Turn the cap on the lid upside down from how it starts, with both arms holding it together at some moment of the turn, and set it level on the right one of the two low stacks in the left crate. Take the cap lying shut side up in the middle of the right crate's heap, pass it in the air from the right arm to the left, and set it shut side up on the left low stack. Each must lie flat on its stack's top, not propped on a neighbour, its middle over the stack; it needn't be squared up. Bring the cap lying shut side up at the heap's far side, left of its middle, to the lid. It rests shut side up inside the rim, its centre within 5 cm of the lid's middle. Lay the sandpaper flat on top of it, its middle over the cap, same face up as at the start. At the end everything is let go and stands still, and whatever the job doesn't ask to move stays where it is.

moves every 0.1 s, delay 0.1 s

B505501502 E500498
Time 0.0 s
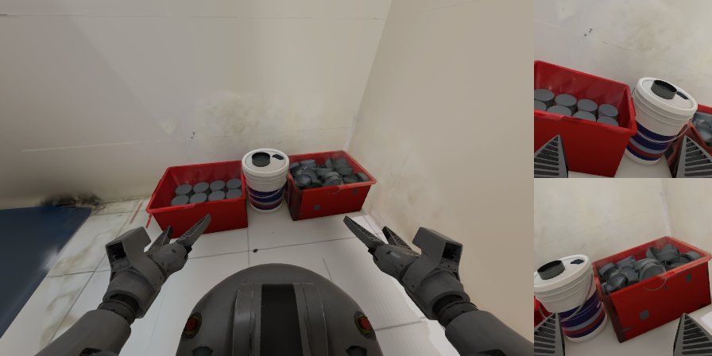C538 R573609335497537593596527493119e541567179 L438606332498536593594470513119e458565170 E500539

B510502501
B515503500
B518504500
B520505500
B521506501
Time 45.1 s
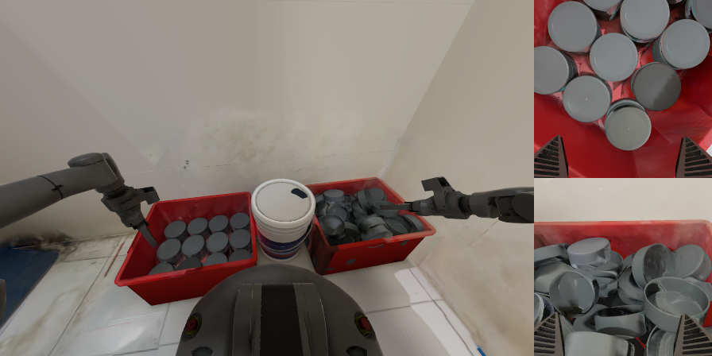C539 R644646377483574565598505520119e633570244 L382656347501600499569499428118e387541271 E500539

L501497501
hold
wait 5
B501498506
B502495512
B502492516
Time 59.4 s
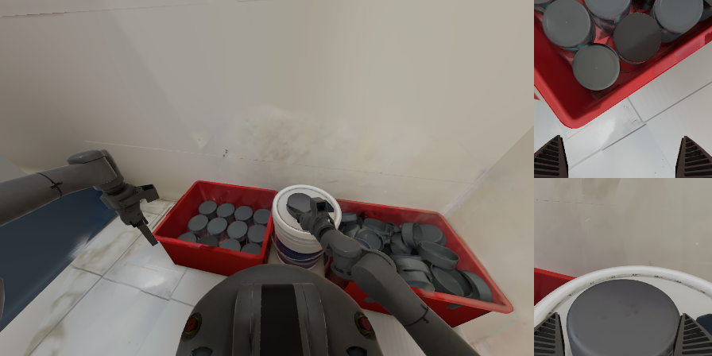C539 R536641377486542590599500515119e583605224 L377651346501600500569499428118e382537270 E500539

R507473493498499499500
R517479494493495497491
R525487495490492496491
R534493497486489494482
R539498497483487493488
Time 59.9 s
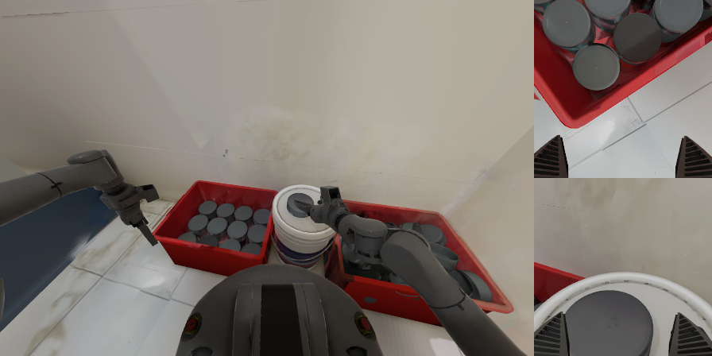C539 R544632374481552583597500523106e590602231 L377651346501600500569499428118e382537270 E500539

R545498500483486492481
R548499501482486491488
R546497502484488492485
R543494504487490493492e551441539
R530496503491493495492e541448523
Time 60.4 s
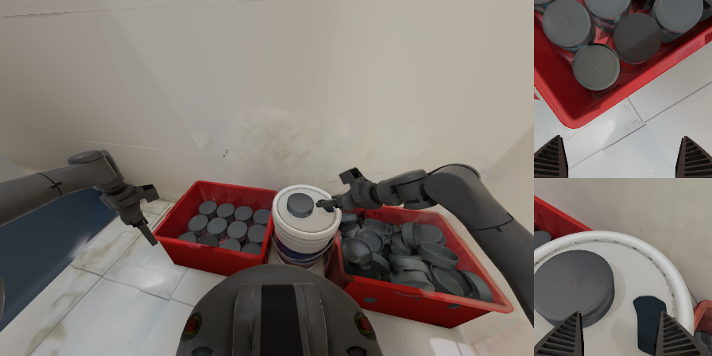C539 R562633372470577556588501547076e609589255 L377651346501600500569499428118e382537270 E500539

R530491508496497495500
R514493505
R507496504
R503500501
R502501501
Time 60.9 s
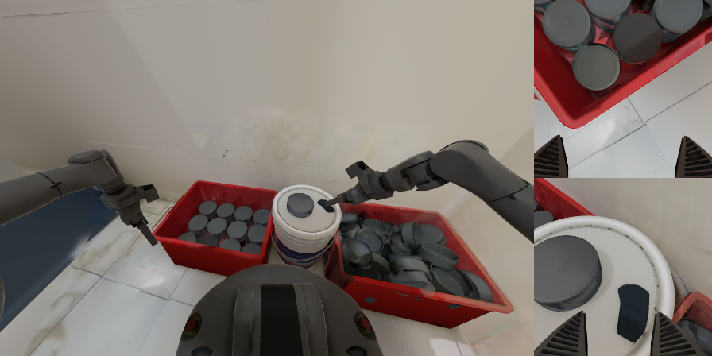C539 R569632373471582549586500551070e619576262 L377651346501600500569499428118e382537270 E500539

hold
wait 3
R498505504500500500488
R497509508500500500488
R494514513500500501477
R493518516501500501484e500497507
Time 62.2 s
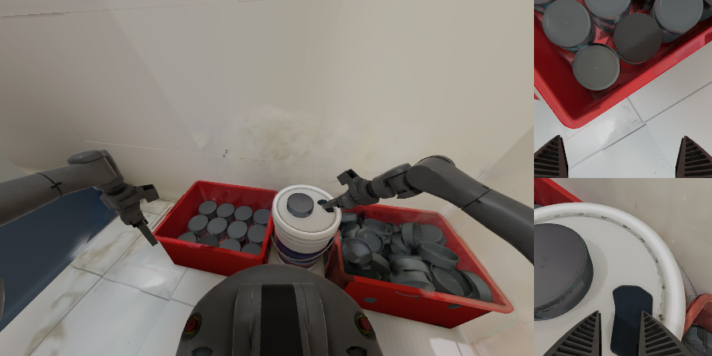C539 R567645379471582549586500551039e617576264 L377651346501600500569499428118e382537270 E500539

R498507501e503496500
R499504500e503495500
hold
R501500500500501500461
R501500500500501500461
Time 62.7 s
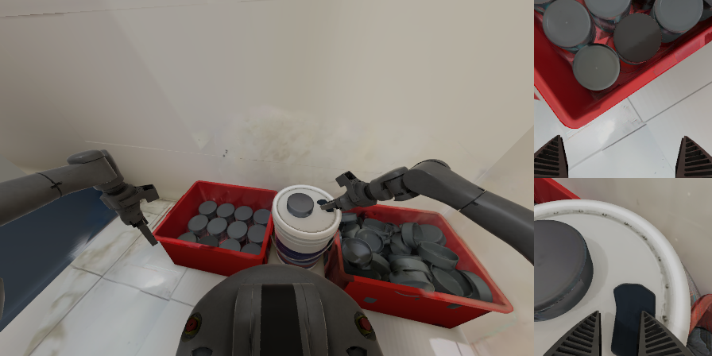C539 R566647380470582549586500552030e618576264 L377651346501600500569499428118e382537270 E500539

R501501499499500500480
R501501499499500499493
R501501499500500499493
R500501500500500500493
hold
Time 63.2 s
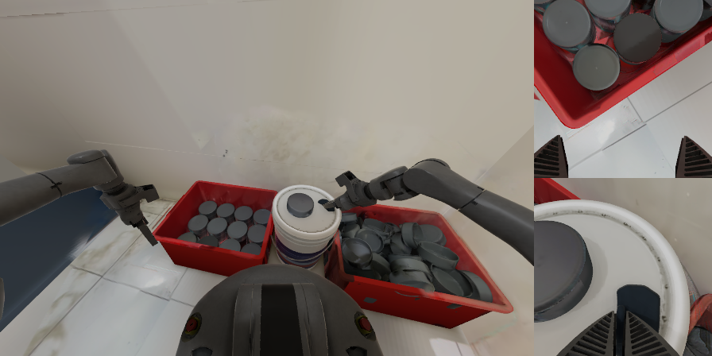C539 R566647380470582549586500551008e618576264 L377651346501600500569499428118e382537270 E500539

hold
hold
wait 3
R500492500
R500485500
R500468501
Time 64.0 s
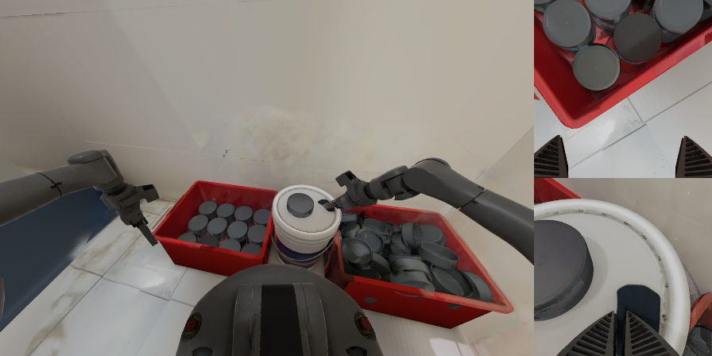C539 R566646379470582548586501551008e618575265 L377651346501600500569499428118e382537270 E500539

R499453503
R498449503
R495451503e507478514
R482463503e501485517
R475472505
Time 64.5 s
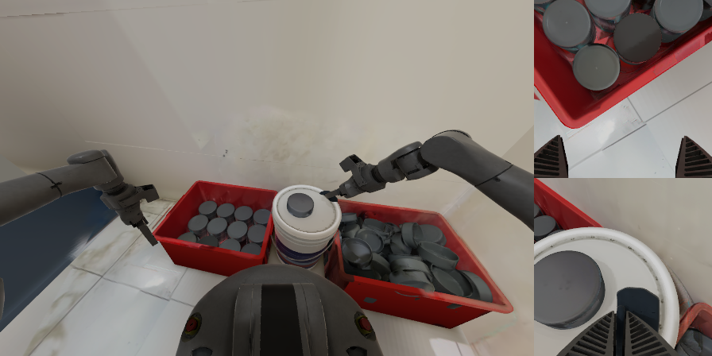C539 R565628378470583548586501551008e619570270 L377651346501600500569499428118e382537270 E500539

R460485502
R452493500
R447496499e483505519
R447496499e487499519
R464493506503501501493
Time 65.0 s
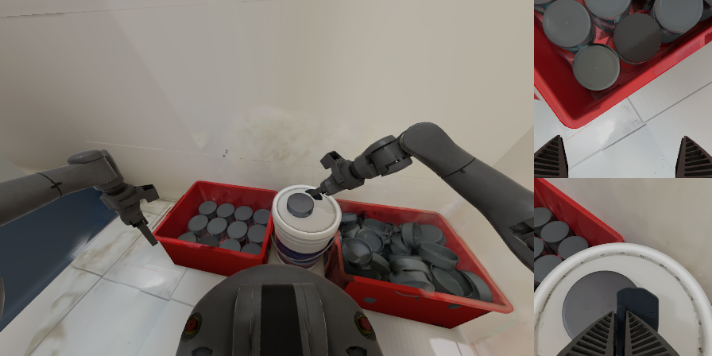C539 R545625377471583547586501551008e611573279 L377651346501600500569499428118e382537270 E500539

R472499505
R479510499e500499501
R484515497e505496498
R493514502
R494517500
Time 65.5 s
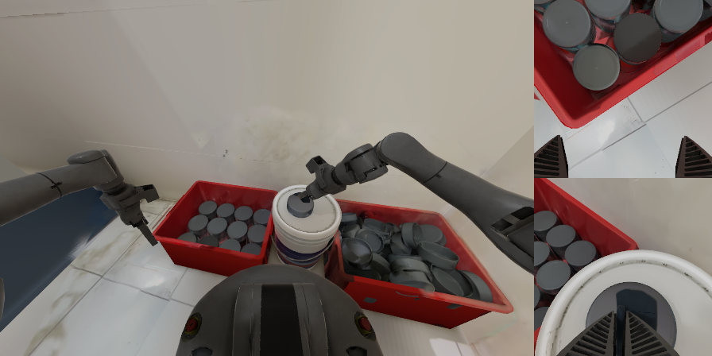C539 R535630377471582549586500551008e609574281 L377651346501600500569499428118e382537270 E500539

R492518496
R492515495e503500496
R494507497e504497499
R499497503
R498496503
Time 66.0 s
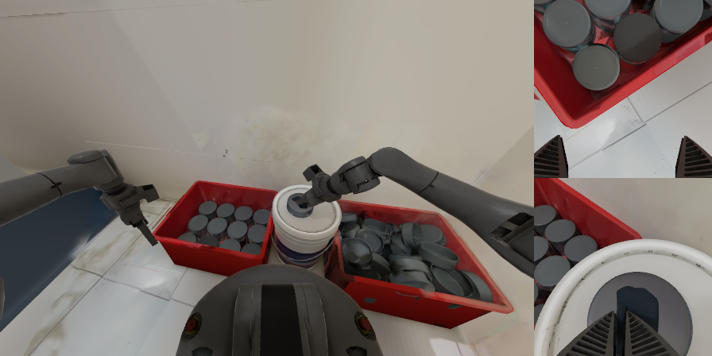C539 R533637376471582549586500551008e610575279 L377651346501600500569499428118e382537270 E500539

R498497502
R498497501
R497497501
R498498501
R499498500
hold
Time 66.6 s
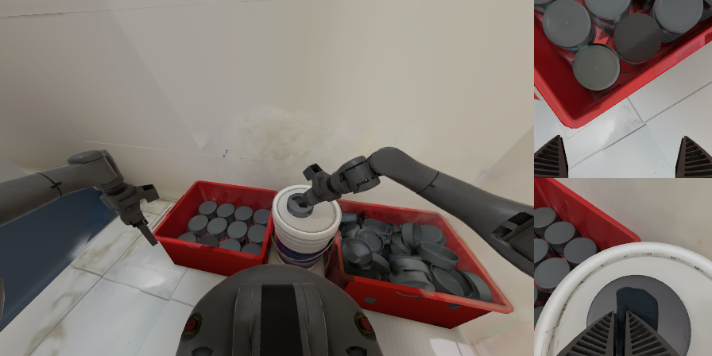C539 R533637377471582549586500551008e610575279 L377651346501600500569499428118e382537270 E500539

hold
hold
hold
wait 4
R500500501500500500533
R500500501500500500533
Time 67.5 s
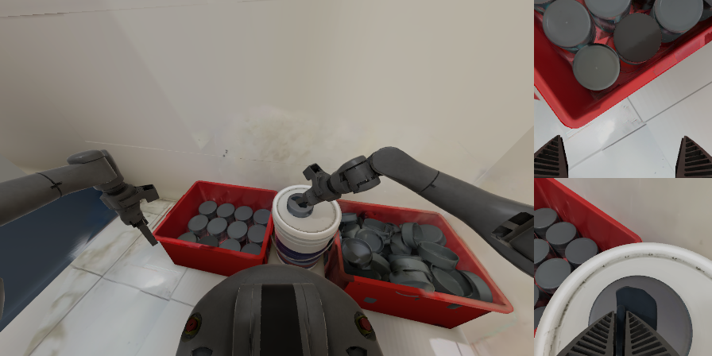C539 R533636376470582549586500551011e610575279 L377651346501600500569499428118e382537270 E500539

R500500500500500500526
R500500500500500500505
hold
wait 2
R500492500
R500484500
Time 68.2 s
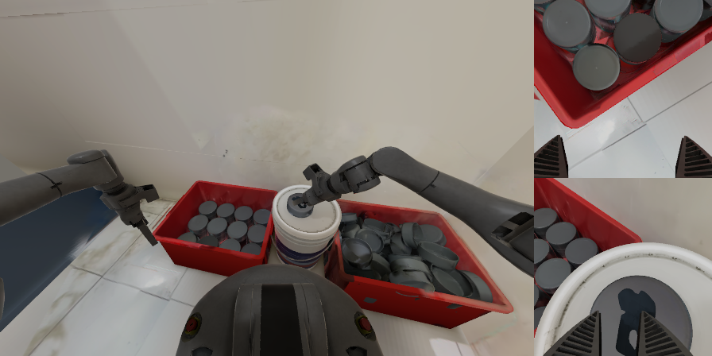C539 R532636376470582549586501551039e611574279 L377651346501600500569499428118e382537270 E500539

R503473498502500500528
R505466494504500501528
R508464491505500502540e524480486
R509465488506500503540e527478480
R509473491505500502540
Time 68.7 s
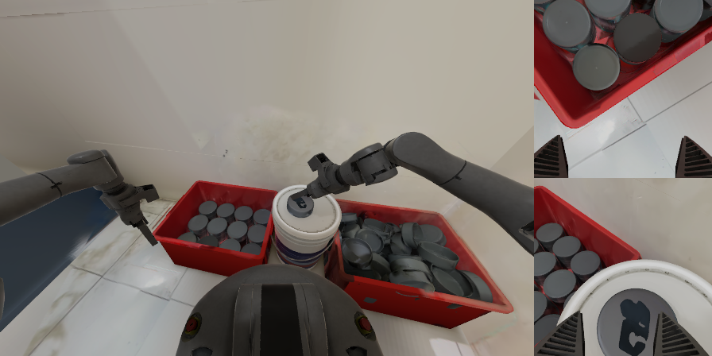C539 R534620374468578554586500551085e616569277 L377651346501600500569499428118e382537270 E500539

R506486491502500501527
R502495494500500501513
R500499497500500500505
R499502498
R499501499
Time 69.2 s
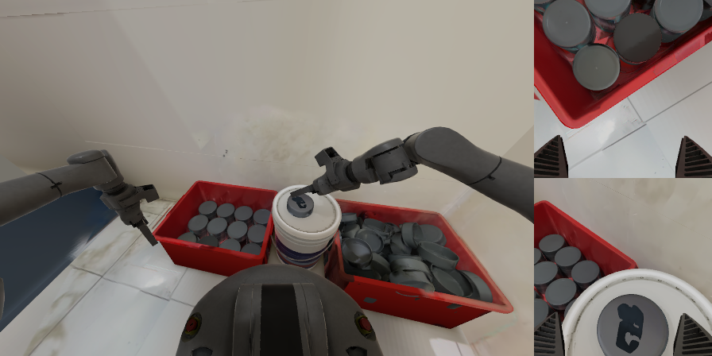C539 R536614372467575557586500550119e621564273 L377651346501600500569499428118e382537270 E500539

R499502498
R499502498
hold
hold
hold
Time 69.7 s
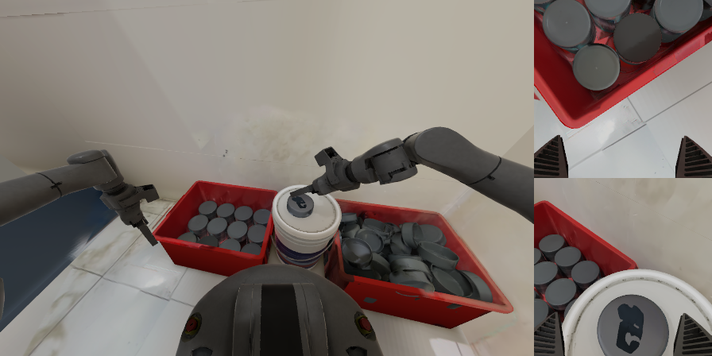C539 R536614372467575557586500551119e621564273 L377651346501600500569499428118e382537270 E500539

hold
hold
hold
hold
hold
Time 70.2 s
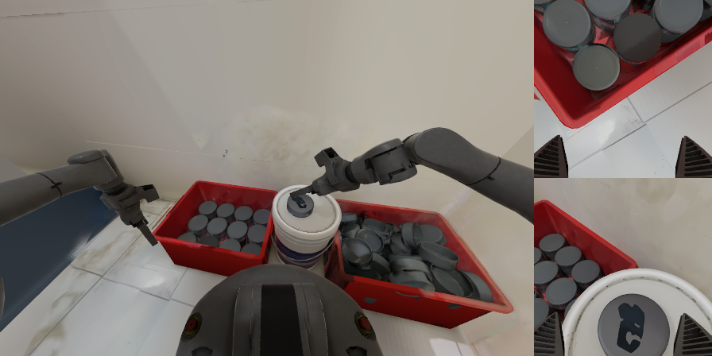C539 R536614372467575557586500551119e621564273 L377651346501600500569499428118e382537270 E500539

hold
hold
hold
hold
hold
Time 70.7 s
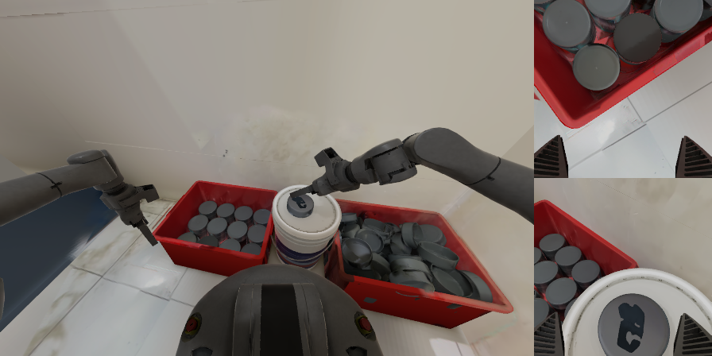C539 R536614372467575557586500551119e621564273 L377651346501600500569499428118e382537270 E500539

done
